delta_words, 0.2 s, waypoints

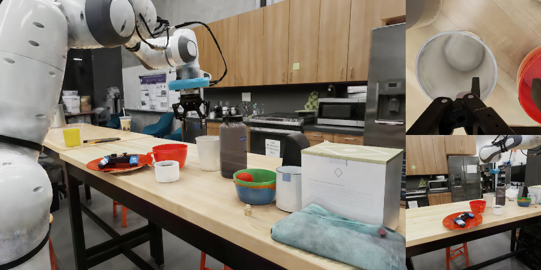R -39 124 983, 5 100 -2, -100 5 8, 56. Camera 282, -1 15 99, 100 4 0

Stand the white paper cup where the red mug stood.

R right 26 away 5 tipaway 1 cw 1 tipleft 2 open 1
